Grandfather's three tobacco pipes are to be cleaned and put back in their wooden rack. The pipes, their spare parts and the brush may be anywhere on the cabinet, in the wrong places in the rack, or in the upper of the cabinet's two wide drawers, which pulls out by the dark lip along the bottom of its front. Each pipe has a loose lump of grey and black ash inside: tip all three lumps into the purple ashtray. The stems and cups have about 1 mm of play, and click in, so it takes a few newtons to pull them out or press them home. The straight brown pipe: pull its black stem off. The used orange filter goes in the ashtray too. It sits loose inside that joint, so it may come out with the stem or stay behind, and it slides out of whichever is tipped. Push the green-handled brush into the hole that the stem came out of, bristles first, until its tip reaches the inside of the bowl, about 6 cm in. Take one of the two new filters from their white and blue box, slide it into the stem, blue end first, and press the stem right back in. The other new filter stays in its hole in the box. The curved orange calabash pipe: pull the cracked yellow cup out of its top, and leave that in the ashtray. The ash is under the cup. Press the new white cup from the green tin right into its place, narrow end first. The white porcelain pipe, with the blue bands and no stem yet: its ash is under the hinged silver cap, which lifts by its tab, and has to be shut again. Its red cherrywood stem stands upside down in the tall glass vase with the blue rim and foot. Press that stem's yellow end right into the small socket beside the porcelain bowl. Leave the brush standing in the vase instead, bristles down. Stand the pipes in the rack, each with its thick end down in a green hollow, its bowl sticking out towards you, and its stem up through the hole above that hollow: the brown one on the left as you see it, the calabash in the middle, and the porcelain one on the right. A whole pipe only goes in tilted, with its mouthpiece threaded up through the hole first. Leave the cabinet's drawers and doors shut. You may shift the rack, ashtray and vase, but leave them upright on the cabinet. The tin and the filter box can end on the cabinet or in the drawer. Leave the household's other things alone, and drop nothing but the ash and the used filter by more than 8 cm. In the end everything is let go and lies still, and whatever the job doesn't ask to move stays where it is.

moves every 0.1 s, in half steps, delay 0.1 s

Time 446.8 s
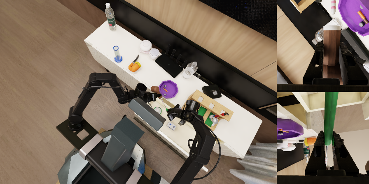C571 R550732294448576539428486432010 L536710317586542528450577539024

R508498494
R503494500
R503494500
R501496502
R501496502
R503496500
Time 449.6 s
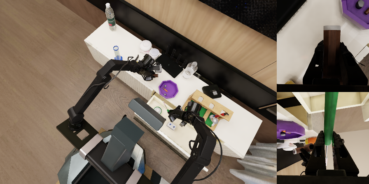C571 R551733293449576540428487432010 L531730359559580510504510401024

L497558518484490503490
L497566505
L499548496
L497530497
L499510498
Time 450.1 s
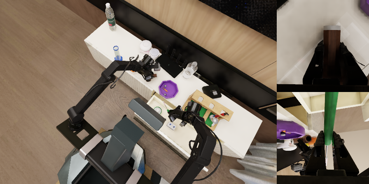C571 R551733293449576540428487432010 L530742362557582506511500401024

hold
L499504498500500500522
L499504498500500500522
L499504498500500500518
hold
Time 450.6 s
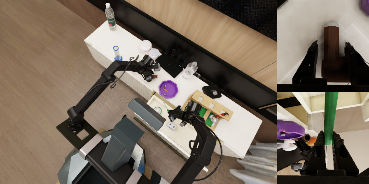C571 R551733293449576540428487432010 L531742363558581507511500401043

hold
hold
hold
R491494505515494496491 L486482499
R483488511529486491491 L475462498
R477478517545478485491 L462442498
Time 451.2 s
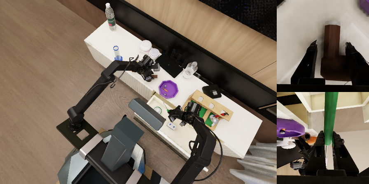C571 R551733293449574543430493429010 L529741362558581506511500401045

R473468520555474482491 L456432498
R471466519560474481491 L467440491493500498500
R471468519560474481491 L480454486486498499500
R471472519558474482491 L497466469473498499500
R470476517557474484491 L508470454462498498500
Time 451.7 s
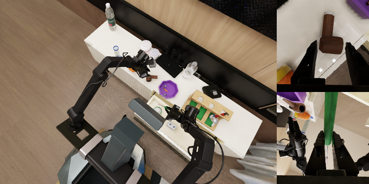C571 R546726299448556564450542424010 L522728359558581501512492401045

R470478517557474484491 L515464453456496495500
R470478517557474484491 L518464450454496495500
R469480519555472482491 L517464449452498496495
R470482520557472481491 L519464448452498496495
R471482522557474484491 L517464449452498496494
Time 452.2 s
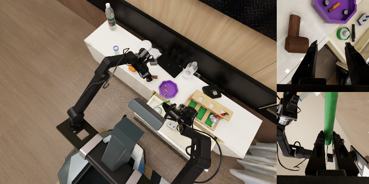C571 R540719304438528573478583449010 L525719346562573470514452413042

R471484522557474484491 L516464447454498495500
R471484522555474482491 L516464447452496496500
R471484522555474482491 L516466445452498496500
R471482522557472484491 L516464447452498496495
R471482522555472485491 L516462447452498496495
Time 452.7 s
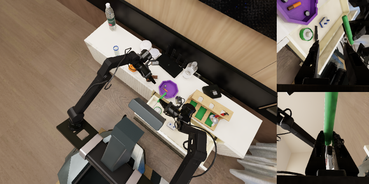C571 R533712308423503564502600497010 L529710333566551444514419443037

R477490519539480488491 L513472460466498497500
R482496515525486492491 L508482469479500497500
R488500507510492497491 L504488486492500496500
R494502505 L500494494
R496502501
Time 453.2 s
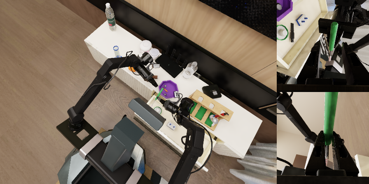C571 R530710311415495553509597524010 L531705325567536435513408463034

R496500501
R496500501
R496500501
R496500501
hold
hold
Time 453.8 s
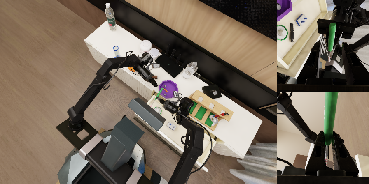C571 R529710311415494553509597524010 L531705325568535435513408463034

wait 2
L509504492
L518508485
L526514472500498500500
L533518467
L525518471
L517512480
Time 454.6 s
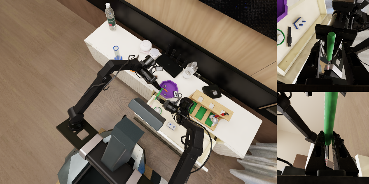C571 R529710311415494553509597524010 L536706320569535436513408463034

L508510491500500500467
L503508497500500500467
L500506500498500501481
L500504500498500501489
L499504498498500501489
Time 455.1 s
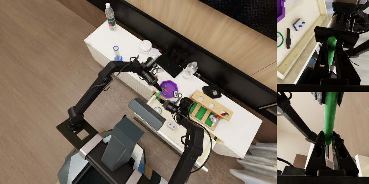C571 R529710311415494552509597524010 L538707319569535437513408463012

L499504498498500501489
hold
R501500502500500500520
R503500500500500500520
R504500499500502500515
R507500496
R530500483 L482488528513490502490
R549502469 L464476557525482505490
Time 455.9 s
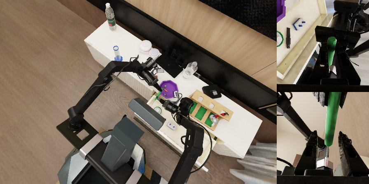C571 R530710310415494552508597525028 L538708319569536437514408463012

R558502469 L439458586539470509490
R553500476 L426450602546464511490
R531496487 L415448601547460513490
R515496496 L411456599547460513490
R506496498 L408460596546458511490
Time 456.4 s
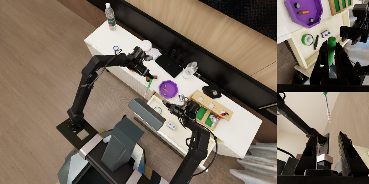C571 R538711305415495553508597523028 L522700340577559474536428441012

R504496499 L409462597547456513490
R503496500 L411462596546456511490
R502496499 L412460598547456510490
L411460599547454510490
L414458599546454508490
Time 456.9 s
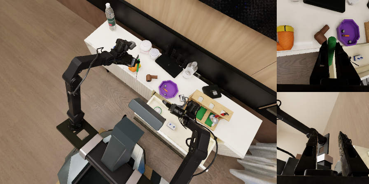C571 R539711305415494553508597524028 L501691366569566530566459437012

L414456596545456509490
L414456596545456509490
L410456595545454509490
L408456593543454508490
L405454586542456509490
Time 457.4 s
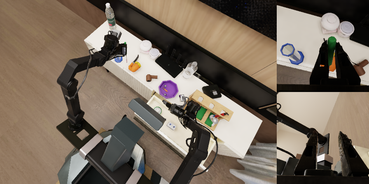C571 R539710305415494553509597524028 L479680390543548576590486458012

L401450584543454511490
L421468561532464510490
L447480539521476506490
L473492518508488504490
L488496507
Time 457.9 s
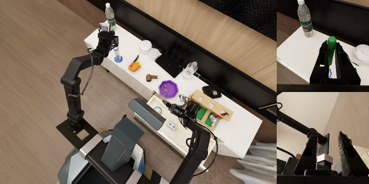C571 R539710305415494553509597524028 L461671406515526595599500484012

L494498502
L496498501
hold
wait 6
L502510499500500497490
L503520497503502495490
